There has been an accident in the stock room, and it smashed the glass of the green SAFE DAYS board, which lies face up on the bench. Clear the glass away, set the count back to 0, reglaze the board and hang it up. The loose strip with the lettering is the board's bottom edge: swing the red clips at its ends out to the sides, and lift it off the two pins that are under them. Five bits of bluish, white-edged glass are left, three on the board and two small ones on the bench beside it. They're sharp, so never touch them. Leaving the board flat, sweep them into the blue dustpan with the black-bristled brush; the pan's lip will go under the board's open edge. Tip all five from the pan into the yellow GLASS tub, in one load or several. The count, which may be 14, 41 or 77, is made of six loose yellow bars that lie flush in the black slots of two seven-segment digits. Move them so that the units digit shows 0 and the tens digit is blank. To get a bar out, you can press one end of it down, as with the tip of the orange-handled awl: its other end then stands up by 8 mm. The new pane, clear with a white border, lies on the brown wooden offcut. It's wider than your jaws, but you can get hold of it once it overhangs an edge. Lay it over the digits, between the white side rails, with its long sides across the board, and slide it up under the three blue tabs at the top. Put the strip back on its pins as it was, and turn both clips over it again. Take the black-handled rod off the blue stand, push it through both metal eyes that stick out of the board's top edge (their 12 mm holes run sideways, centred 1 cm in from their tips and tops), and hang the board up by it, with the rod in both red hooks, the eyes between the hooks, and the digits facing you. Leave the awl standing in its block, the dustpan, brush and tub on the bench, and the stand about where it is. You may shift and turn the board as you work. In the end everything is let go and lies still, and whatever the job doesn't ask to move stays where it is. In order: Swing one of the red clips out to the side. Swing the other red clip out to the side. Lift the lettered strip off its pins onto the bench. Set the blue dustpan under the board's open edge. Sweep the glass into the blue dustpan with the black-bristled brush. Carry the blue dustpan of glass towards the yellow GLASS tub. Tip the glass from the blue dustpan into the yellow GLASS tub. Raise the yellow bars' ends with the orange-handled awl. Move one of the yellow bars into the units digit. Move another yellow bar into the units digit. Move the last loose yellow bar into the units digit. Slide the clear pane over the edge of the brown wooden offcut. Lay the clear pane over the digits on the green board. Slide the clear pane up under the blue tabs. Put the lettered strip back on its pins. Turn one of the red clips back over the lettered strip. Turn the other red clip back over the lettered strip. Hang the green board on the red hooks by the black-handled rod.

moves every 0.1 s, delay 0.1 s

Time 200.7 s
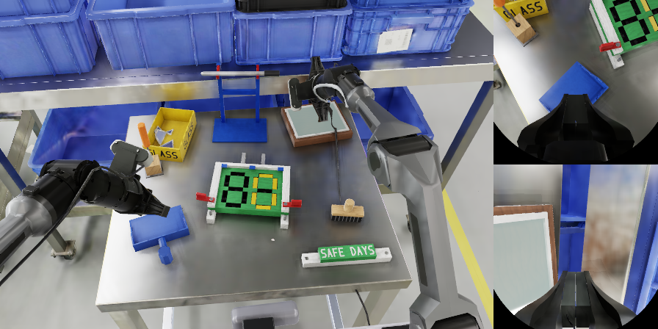C549 R541670464484569570513572432000 L452662365521586546409500542000

R502492502
R501497500
hold
hold
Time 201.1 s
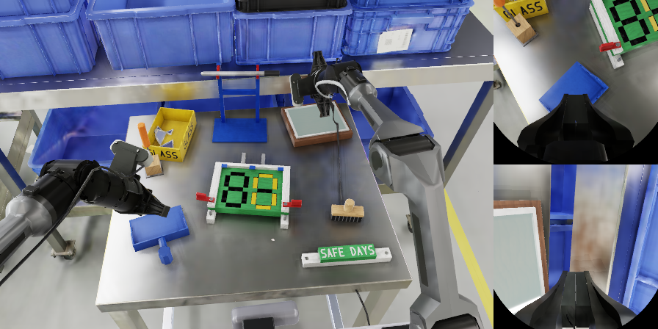C549 R541668464485568572513573433000 L452662365521586546409500542000

R500502500
R500503500
R500503499
R500503499
R500502500
hold
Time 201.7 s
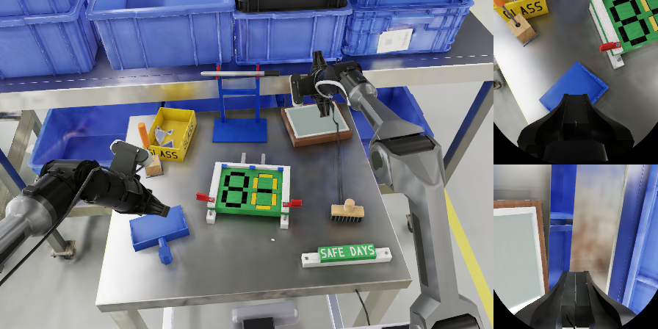C549 R541668464485568572513573434000 L452662365521586546409500542000

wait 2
R500514499498500499500
R499528498495500499500
R499534498495500499500
R499537498495500499500
R499535498496500500500
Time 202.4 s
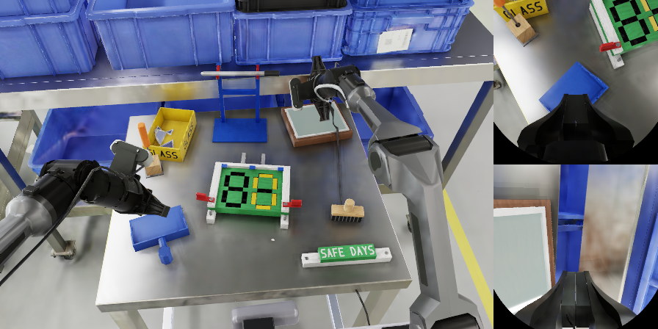C549 R541673464485570570514572432000 L452662365521586546409500542000

R499532499496500500500
R499530499496500500500
R499530498496500500500
R499527495
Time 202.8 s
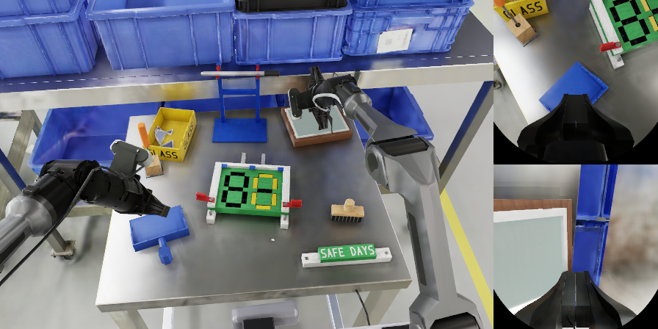C549 R541680464486571569515571431000 L452662365521586546409500542000

R500530491497500500500
R501533483496500500500
R502536476494500499500
R503540470491501499500
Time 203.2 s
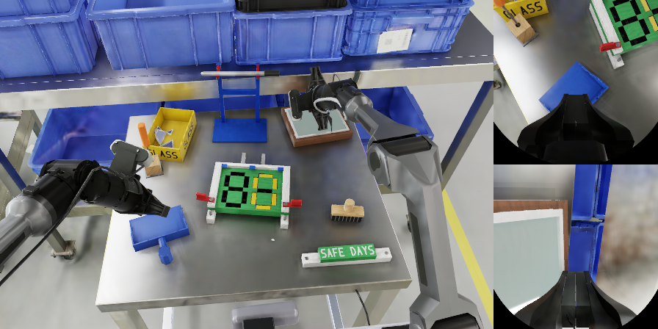C549 R541679464484567573514575435000 L452662365521586546409500542000

R503544467490501499500
R502547465489501499500
R502548464489500499500
R503550462487500498500
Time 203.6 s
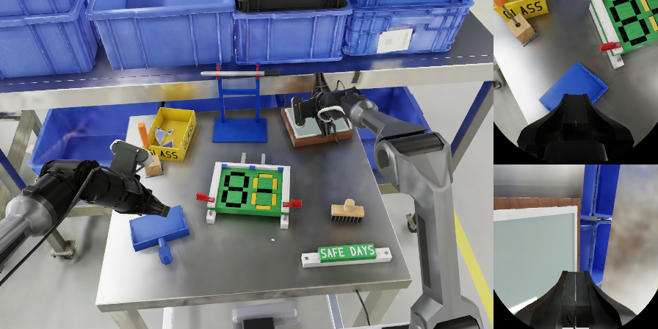C549 R543679458484564575514577437000 L452662365521586546409500542000

R503553460486500498500
R502540471485501498500
R500526482485501499500
R499509490485501499500
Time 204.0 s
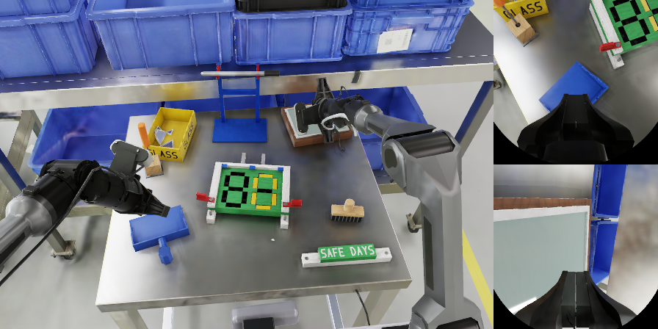C549 R544679454484565575514576437000 L452662365521586546409500542000

R497492495487501499500
R496483498491500499500
R496479499495500500500
R508485503501501498540
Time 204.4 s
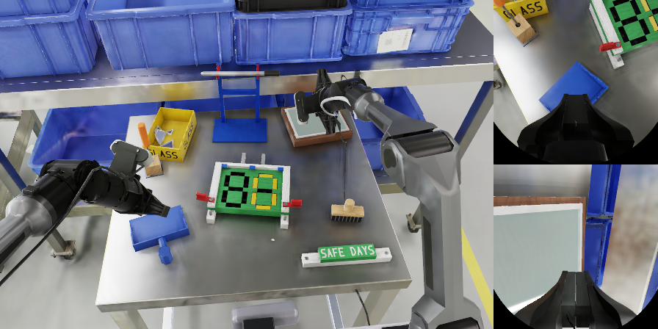C549 R544674454487572568515569430000 L452662365521586546409500542000

R521488507506503496540
R530488511510504495540
R539484514515504494540
R541479514517503494540
